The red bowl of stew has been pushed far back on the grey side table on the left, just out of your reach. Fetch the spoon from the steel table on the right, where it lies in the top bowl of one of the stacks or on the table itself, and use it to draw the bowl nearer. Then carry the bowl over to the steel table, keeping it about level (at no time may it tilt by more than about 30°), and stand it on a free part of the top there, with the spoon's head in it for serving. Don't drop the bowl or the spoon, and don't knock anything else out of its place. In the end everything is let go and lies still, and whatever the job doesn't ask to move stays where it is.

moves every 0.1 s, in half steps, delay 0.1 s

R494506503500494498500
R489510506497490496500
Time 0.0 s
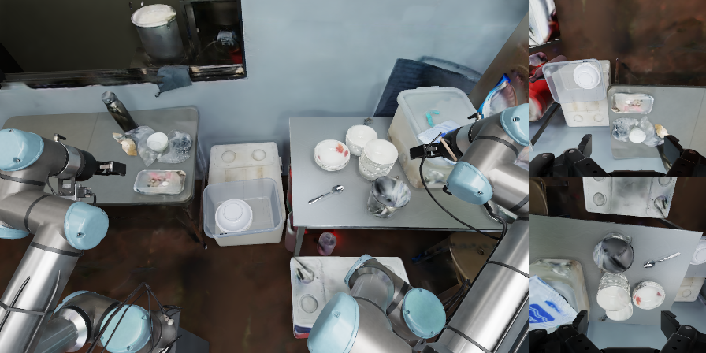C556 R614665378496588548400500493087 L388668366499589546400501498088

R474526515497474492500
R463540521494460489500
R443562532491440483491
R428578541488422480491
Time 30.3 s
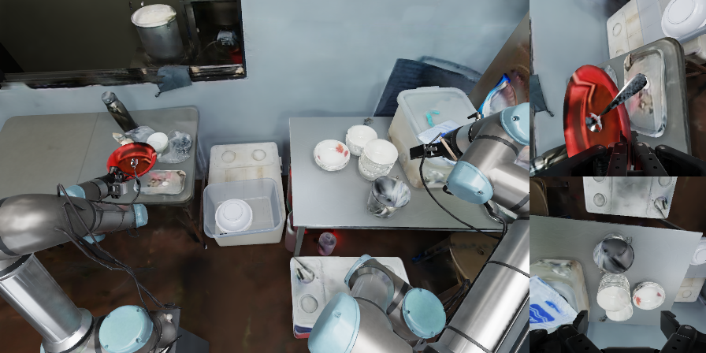C556 R614665378497588547400500493087 L359745414507569572494572431006

L727488462502524500494
L727488462502522500494
L727488462502522500494
L727488460502522500494
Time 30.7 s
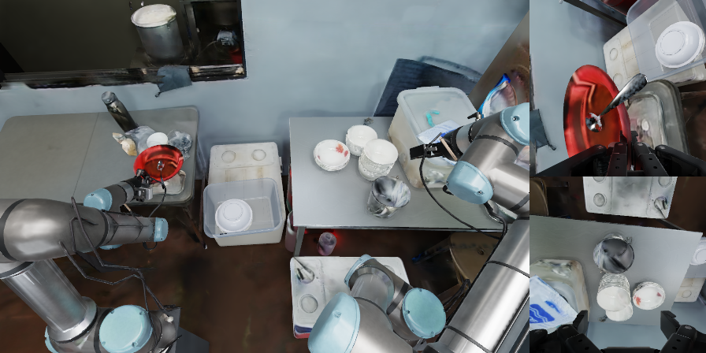C556 R614665378497588547400500493087 L386744410514569571487573432006

L727488460502522500494
L727488460502522500494
L727488460502522500494
L727490460502522500494
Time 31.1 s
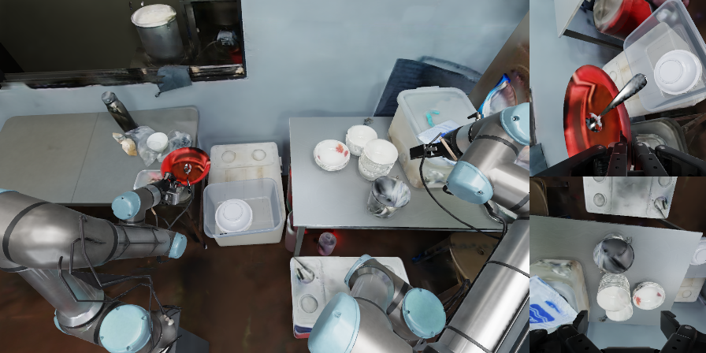C556 R614665378497588547400500493087 L417743405521569569480573434006

L727490460502522500494
L727490460500524500494
L727490460500524500494
L729490462500524500494
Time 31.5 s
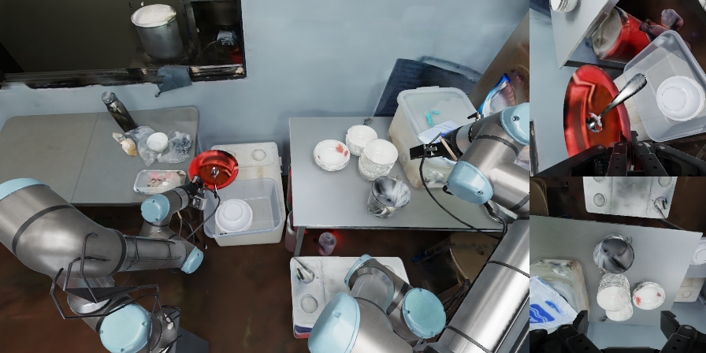C556 R614665378497588547400500493087 L441742401527569567474573436006

L729488462502522500494
L729490462502522498494
L729490462500522500494
L729490462500522498494
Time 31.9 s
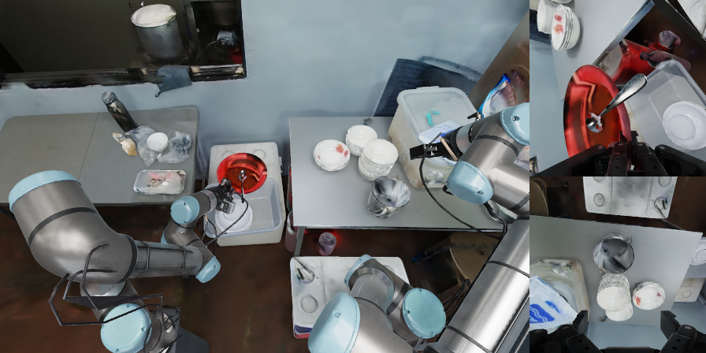C556 R614665378497588547400500493087 L469741397534569565468573439006

L729492462500522500494
L729492462500522500494
L729492462500522500494
L727492462500522500494
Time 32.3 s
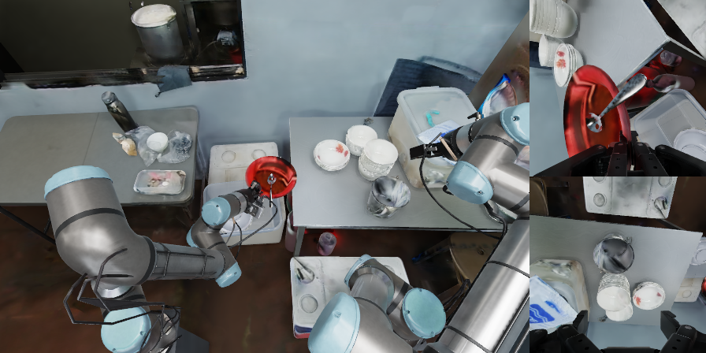C556 R614665378497588547400500493087 L497741393539569561463573442006

L725494462502522500494
L707504466502520498494
L689512469502520498494
L656530473500516498494
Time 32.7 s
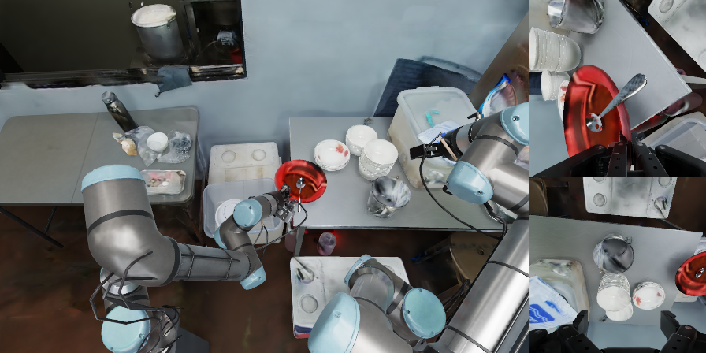C556 R614665378497588547400500493087 L524740389545569557457573446006

L626544478500514500494
L589562484500510500494
L557572490500506500494
L533572494
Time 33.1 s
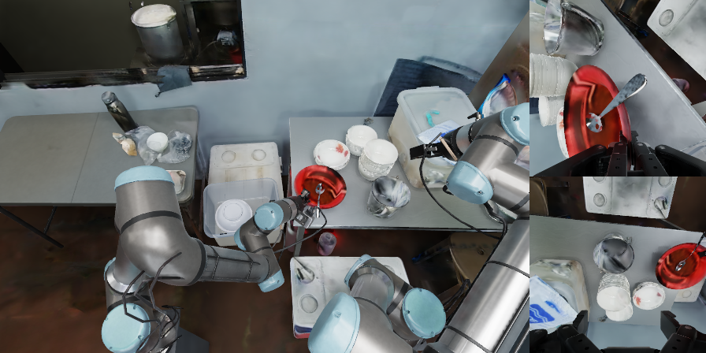C556 R614665378497588547400500493087 L541747386548569554454573449006

L518568497
L508552499
L504540499
L502524500
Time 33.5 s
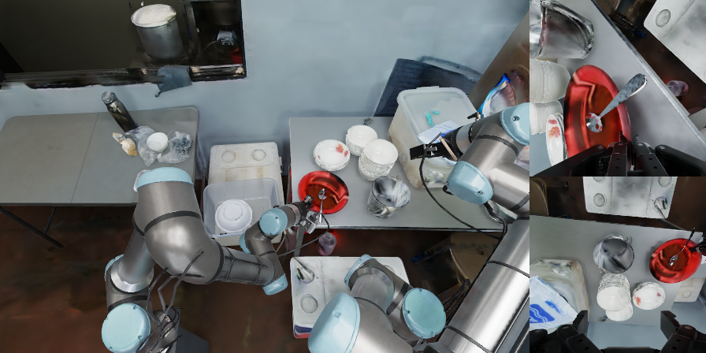C556 R614665378497588547400500493087 L543755385549569554454573449006

L500512502
L500504502
hold
hold
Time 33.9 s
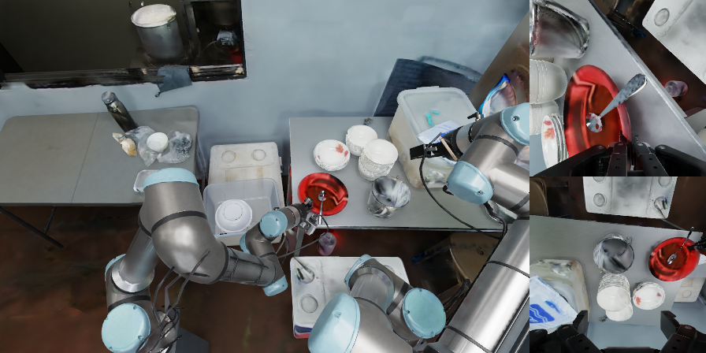C556 R614665378497588547400500493087 L543757385549569554454573449006

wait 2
L500500500
L500502500
L500504500
L500508500
L500508500
L500510500
